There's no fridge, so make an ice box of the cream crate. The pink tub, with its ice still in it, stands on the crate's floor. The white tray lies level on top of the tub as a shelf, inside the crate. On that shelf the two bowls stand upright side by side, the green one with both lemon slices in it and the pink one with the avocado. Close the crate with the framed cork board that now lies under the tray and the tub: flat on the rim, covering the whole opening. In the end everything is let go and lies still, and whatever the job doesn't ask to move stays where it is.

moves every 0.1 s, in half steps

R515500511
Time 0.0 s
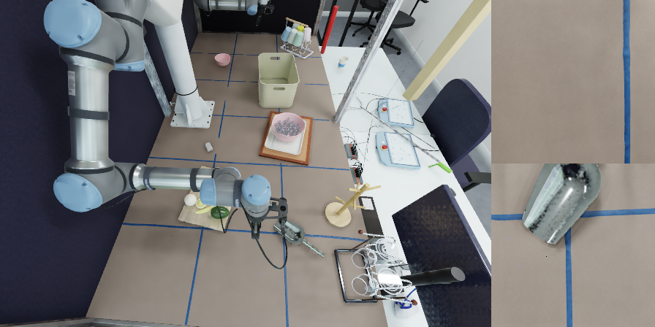C557 R511704315504600504491505400087 L522711740478598502487499401087

R551500546
R605502605500498500500
R663506682
R643506664
R672512734502496499500
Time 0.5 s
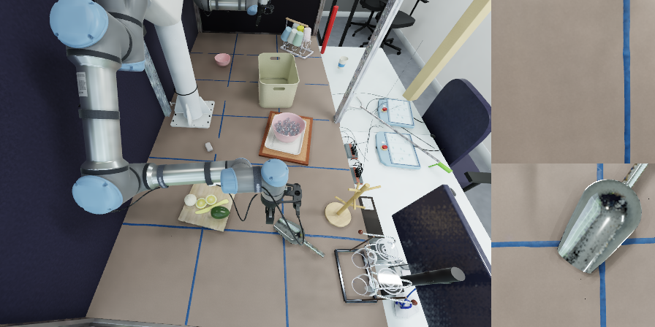C557 R527704331504600504492505400087 L522711740478598502487499401087

R629512684
R650518763506496498500
R612514711506496498500
R625522799509496498500
R591516739507496499500
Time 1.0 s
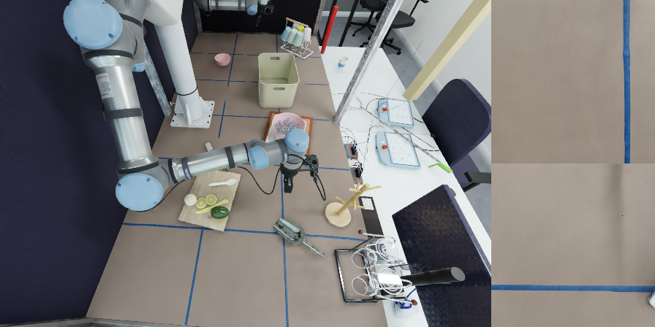C557 R547707366505600507494507400087 L522711740478598502487499401087

R592522826513496500500
R566516756510498500500
R556518832514498501500
R536512758511498501500
R522512816515498503500
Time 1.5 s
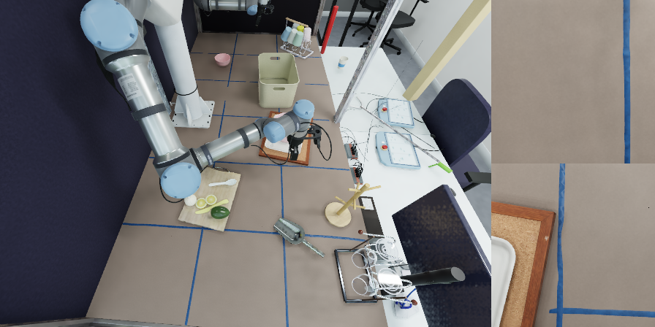C557 R557709409504599513495513401087 L522711740478598502487499401087

R511508740513500503500
R496506775517500504500
R493504705511500504500
R484500713514500504500
R481498679511500504500
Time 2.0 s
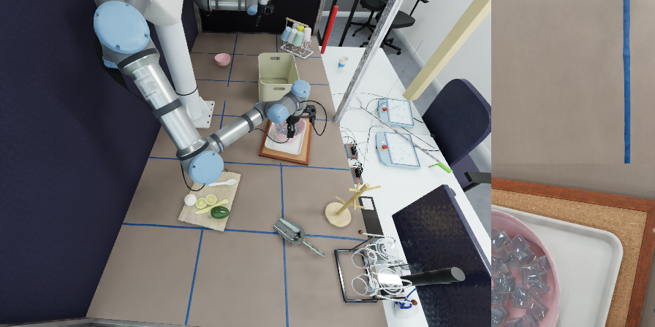C557 R558710445502598520495520402087 L522711740478598502487499401087

R484498632508500504500
R489498587
R494500549
R498500525
R499500514
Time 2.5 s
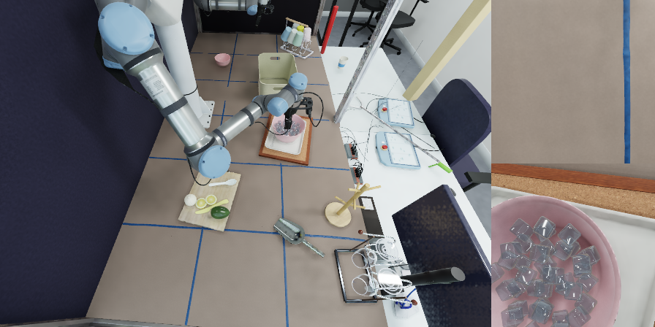C557 R556710458501597522494522403087 L522711740478598502487499401087

R499500506
hold
hold
hold
hold
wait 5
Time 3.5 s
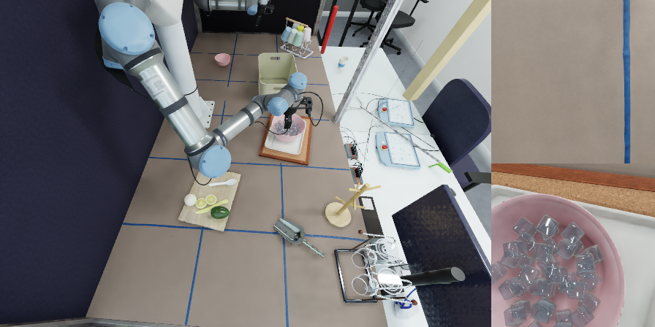C557 R556710458501597522495522403087 L522711740478598502487499401087

hold
hold
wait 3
R504508499500500500492
R509518495500500500492
R514528491500500500484
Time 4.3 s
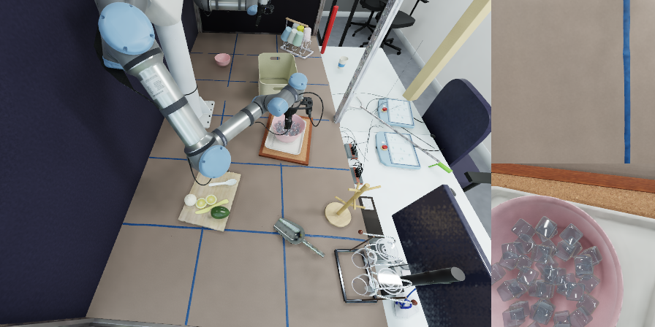C557 R556711458501597522494522403085 L522711740478598502487499401087

R517536489500500500484
R518540488500500500481
R518542488500500500484
R520544489500500500481
R520544489500500500483
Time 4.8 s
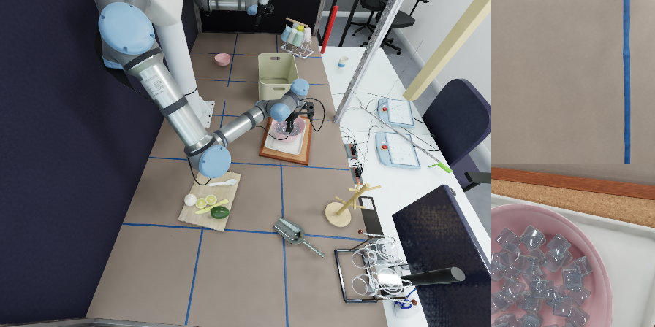C557 R559716455501597522494522403064 L522711740478598502487499401087

R518544490500498500481
R518542490500498500484
R518542490500498500481
R518544490500500500484
R516544492500500500484
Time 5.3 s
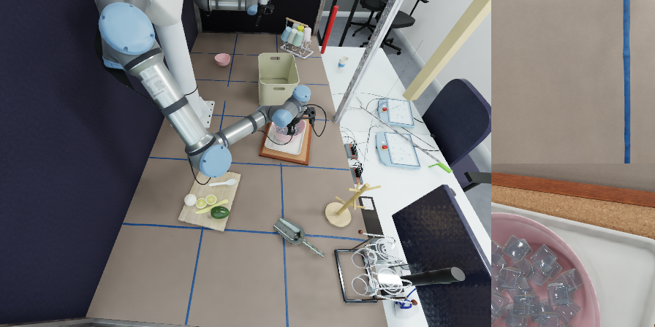C557 R562722453501597522494522403044 L522711740478598502487499401087

R516544494500500500486
R512536498500500500491
R508534501500500500491
R505532503500500500495
R504532505
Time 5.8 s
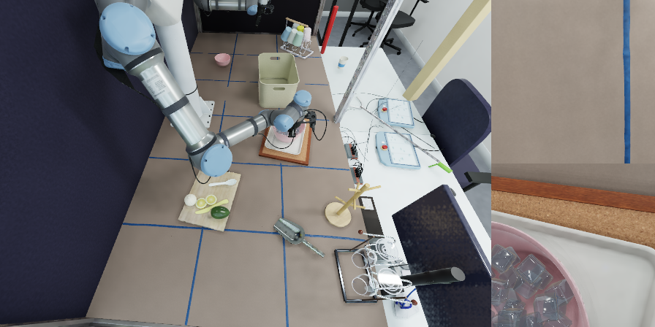C557 R564728452502597522494522403032 L522711740478598502487499401087

R504532507
R502530509
R500528510
R500526510
R498524510
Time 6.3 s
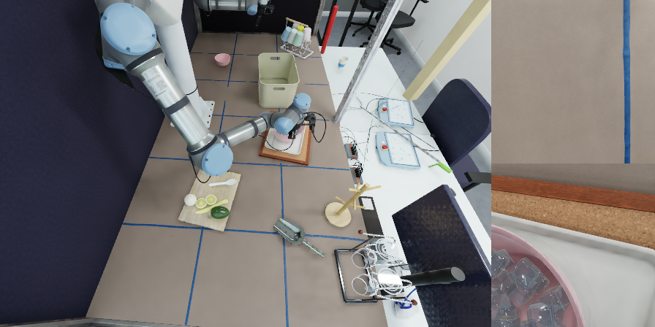C557 R565731452502597522494522403030 L522711740478598502487499401087

R498522510
R498520510
R498520510
R499518508
R499516508
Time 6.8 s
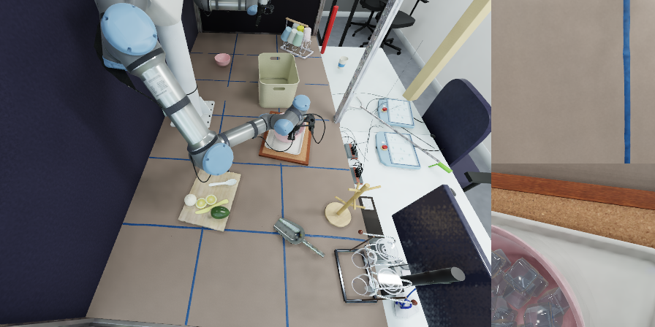C557 R565734453502597522494522403030 L522711740478598502487499401087

R499514508
R498514507
R498512507
R498512507
R498512507
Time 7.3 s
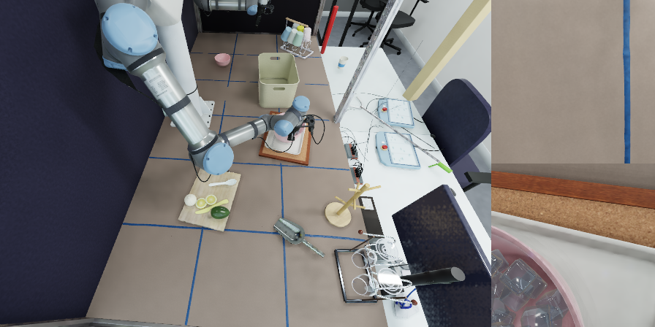C557 R565736453502597522494522403030 L522711740478598502487499401087

R498512507
R499512508
R499510508
R499510508
R496510508
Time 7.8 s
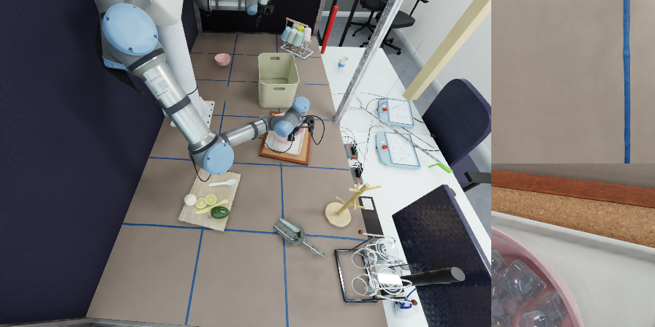C557 R565737453502597522494522403030 L522711740478598502487499401087

R496512508
R498512507
R498510507
R498508507
R498506507
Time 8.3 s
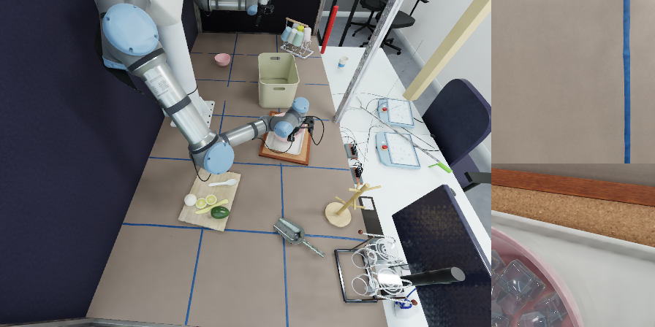C557 R565738454502597522494522403030 L522711740478598502487499401087

R498504507
R499504506
R498502504
hold
hold
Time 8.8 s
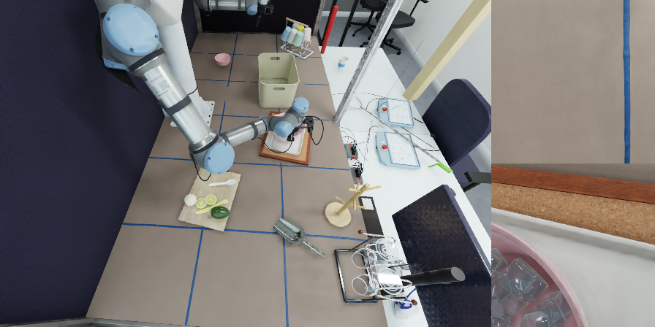C557 R565739454502597522494522403030 L522711740478598502487499401087

hold
hold
R502498499500500500470
R502498499500500500470
R502498499500500500470
hold
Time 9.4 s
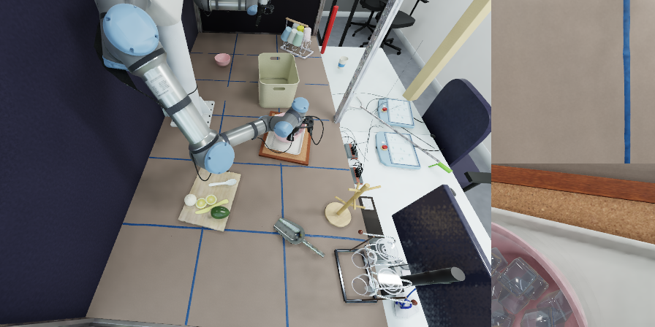C557 R564739454501597522494522403013 L522711740478598502487499401087

R502498499500500500481
R502498499500500500493
R502498499500500500493
R502498499500500500493
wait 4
R500490500
R498478501
R498466501
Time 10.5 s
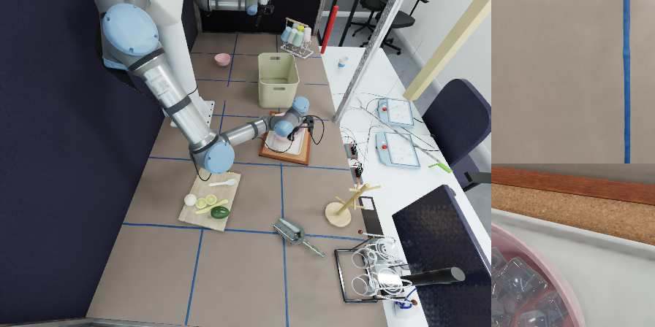C557 R565737454501597522494522403007 L522711740478598502487499401087

R498460501
R499456498
R497454500
R499464498
R499476498
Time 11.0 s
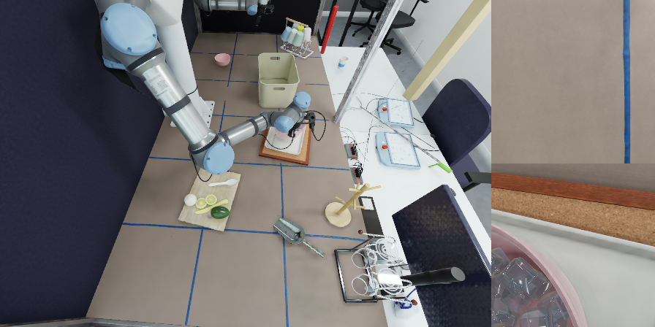C557 R565731455502598522494522403007 L522711740478598502487499401087

R499486498
R497494500
hold
hold
hold
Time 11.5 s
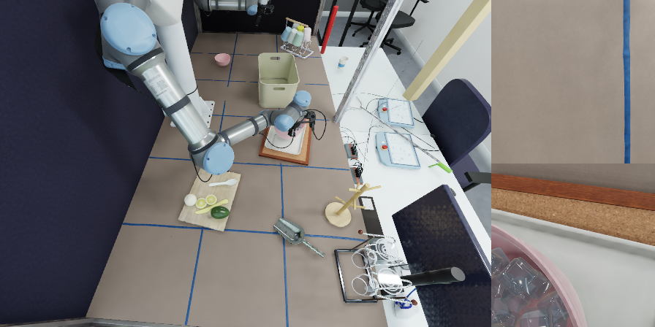C557 R565730454501597522494522403007 L522711740478598502487499401087

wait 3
R503488513
R508456550
R513406604
R513348660500498500493
R504300699
R500332666
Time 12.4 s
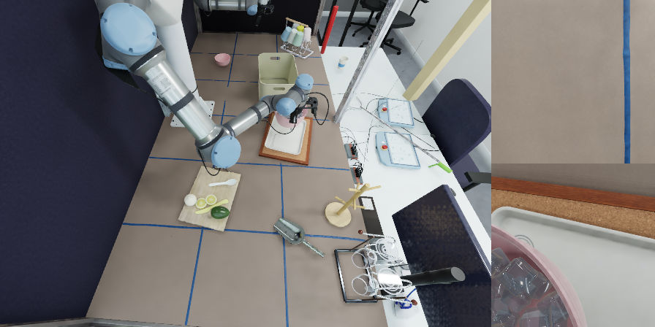C557 R566714470501598522494522403007 L522711740478598502487499401087

R484314672500496500493
R472312663
R463314653
R462342627
R472388588
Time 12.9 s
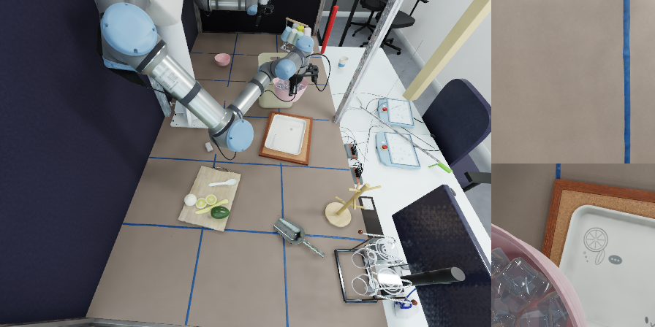C557 R563688493501598522495522403007 L522711740478598502487499401087

R479432553
R489464530
R494482518
R496492511
R496496508
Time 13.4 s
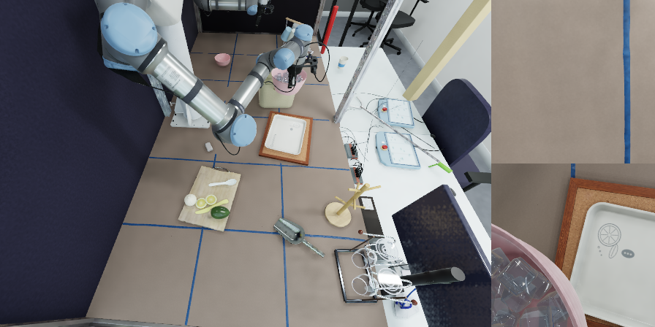C557 R561681497501598522496522403007 L522711740478598502487499401087

R498498507
R498498504
hold
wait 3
R504504517
R512510571500498500493
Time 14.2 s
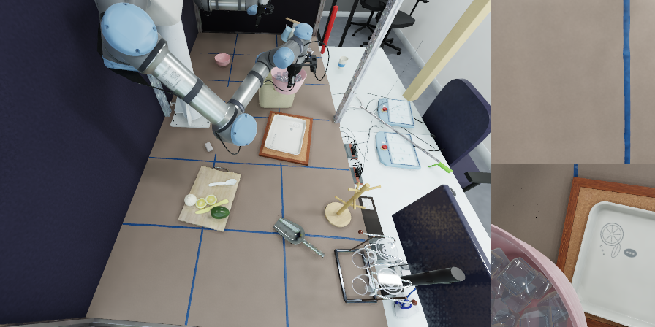C557 R561681499501598522496522403007 L522711740478598502487499401087

R517514647
R515516729500496500493
R511512701
R497508751
R477498781500496500493
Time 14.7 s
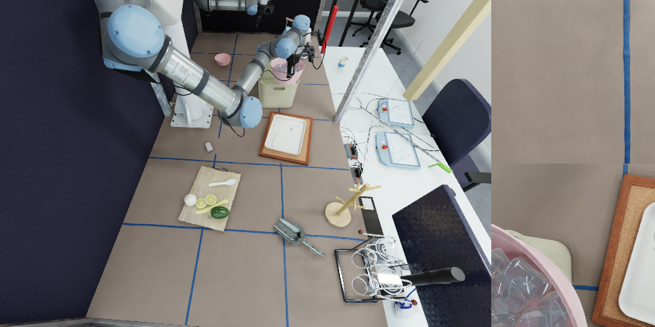C557 R563683527501598522498522402007 L522711740478598502487499401087

R477496729
R461486745
R453482726
R455482690500498500493
R466484637
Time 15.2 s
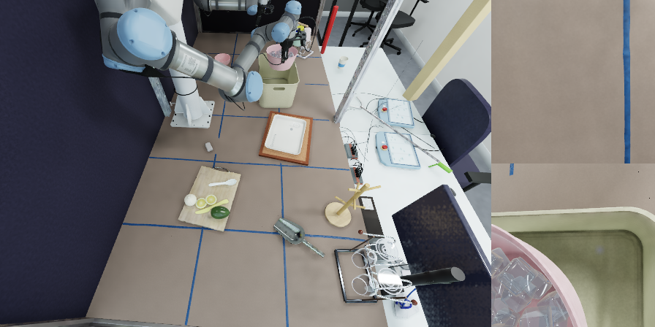C557 R557681562500598522499522402007 L522711740478598502487499401087

R478490586
R489494546
R495498522
R498498510
R499500506
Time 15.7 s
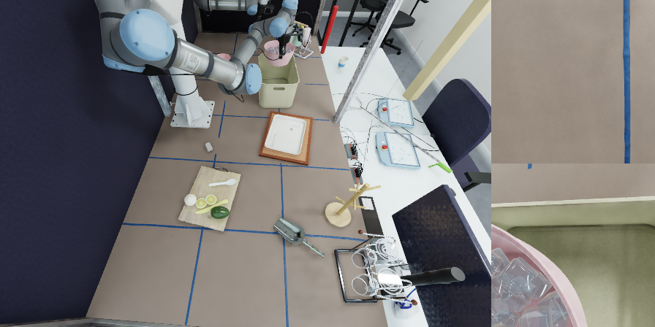C557 R555681570500598522500522402007 L522711740478598502487499401087

R500500503
hold
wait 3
R502512499
R502524499
R503536500
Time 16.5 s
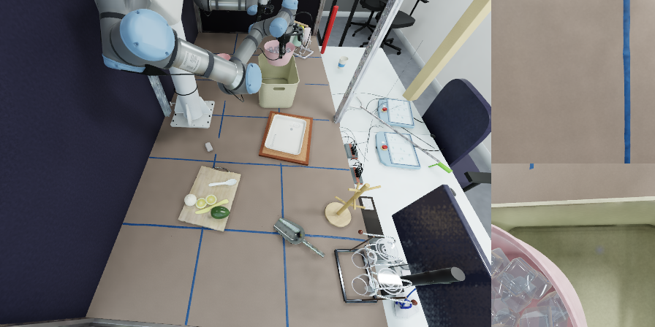C557 R555681571500597522500522403007 L522711740478598502487499401087

R504542499
R503548497
R505552496
R503554497
R502552496
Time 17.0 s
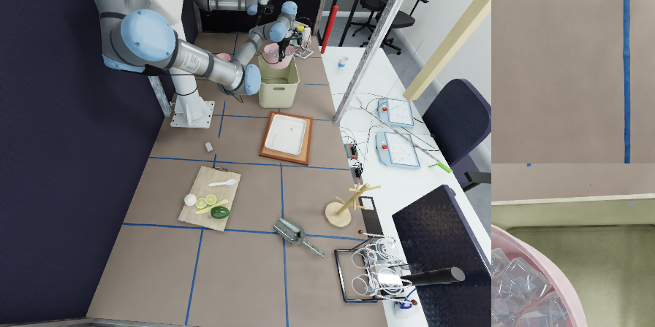C557 R556687571500597522500522403007 L522711740478598502487499401087

R502552496
R502552496
R502554496
R501552494
R501552494
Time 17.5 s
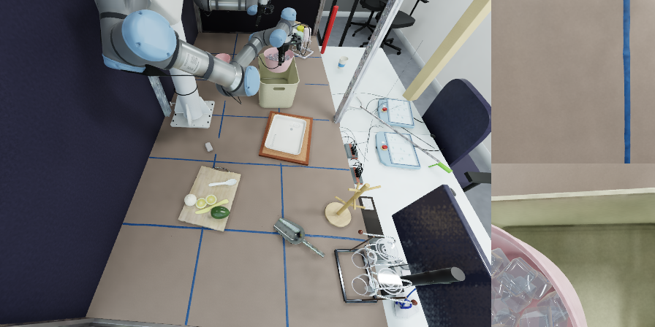C557 R556694572500597522500522403007 L522711740478598502487499401087

R501554494
R501554494
R501552494
R501552494
R501554494
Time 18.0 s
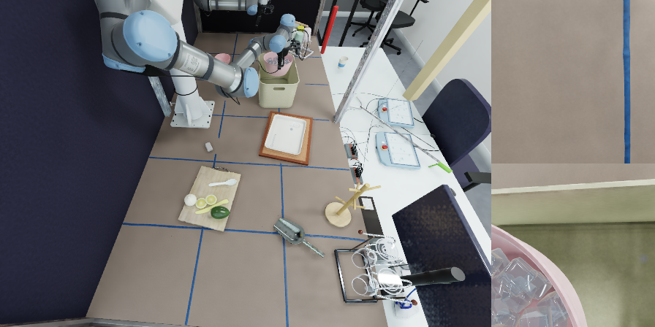C557 R556700572500597522500522403007 L522711740478598502487499401087

R501554494
R501552494
R501552494
R501554494
R501556494
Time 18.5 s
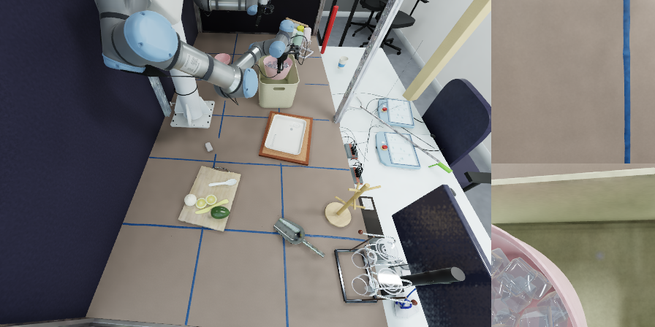C557 R556707572500597522500522403007 L522711740478598502487499401087

R499552493
R499552493
R499552493
R501554494
R501552494
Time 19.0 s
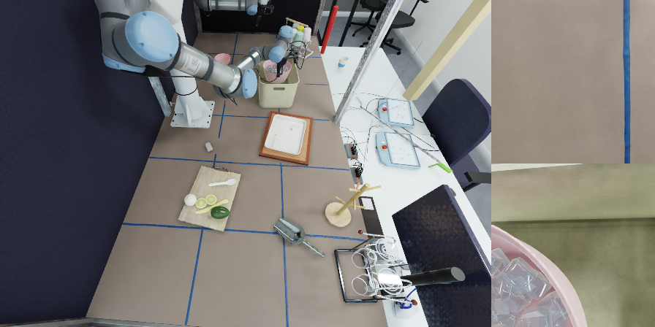C557 R556714571500597522500522403007 L522711740478598502487499401087

R501552494
R499552496
R499550498
R499546498
R500546500
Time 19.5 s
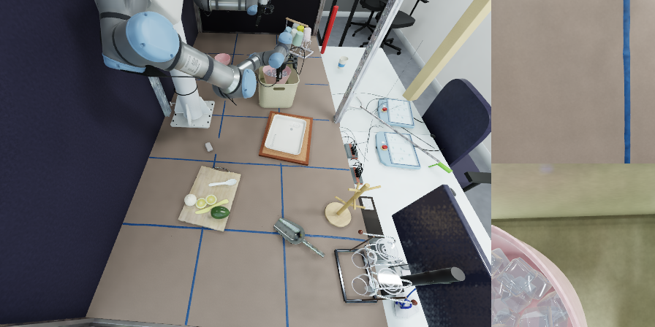C557 R556722571500598522500522402007 L522711740478598502487499401087

R500544500
R500546500
R500544500
R500542500
R498538501
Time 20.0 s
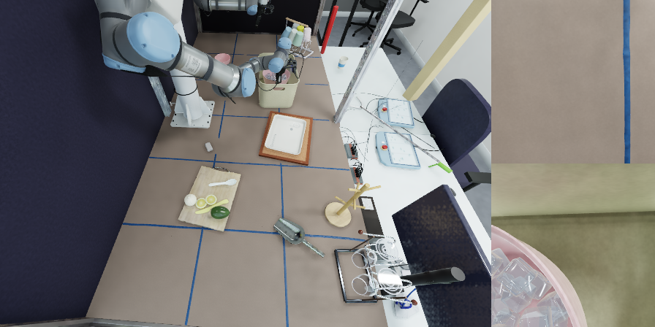C557 R556729571500598522500522402007 L522711740478598502487499401087

R498534501
R498532501
R500528500
R500526500
R500522500
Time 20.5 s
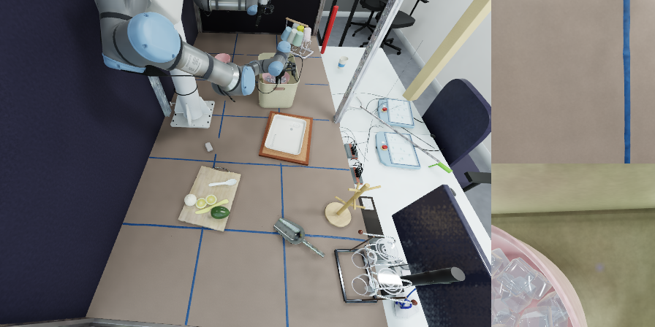C557 R556734571500598522500522402007 L522711740478598502487499401087

R500520500
R500518500
R500516500
R500514500
R498514501
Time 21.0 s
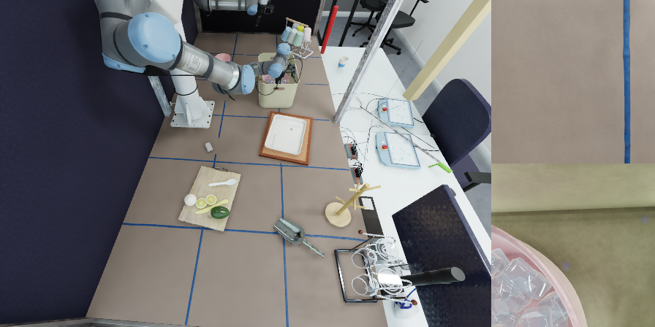C557 R556736570500598522500522402007 L522711740478598502487499401087

R498512501
R500512503
R501510502
R501510502
R500508500
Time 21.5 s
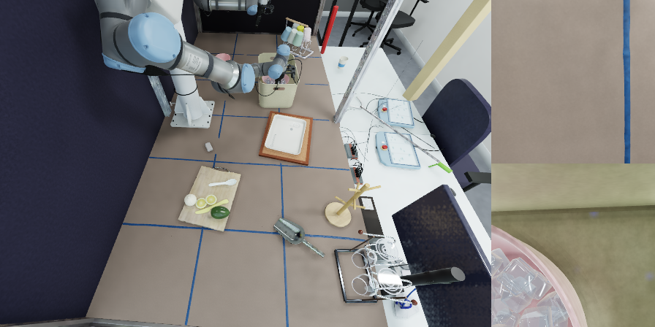C557 R556738571500598522500522402007 L522711740478598502487499401087

R500508500
R500508500
R500508500
R500508500
R498508501
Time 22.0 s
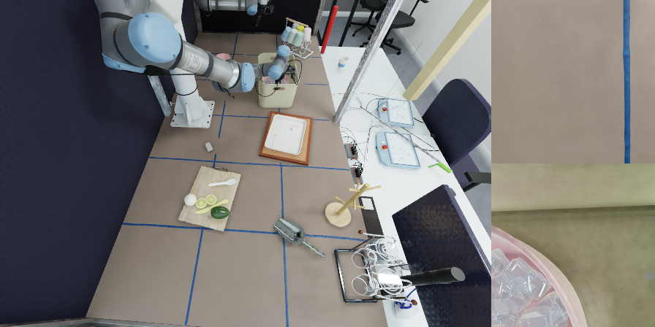C557 R556739571500598522500522402007 L522711740478598502487499401087

R498510501
R497510500
R497510500
R499508498
R499508498
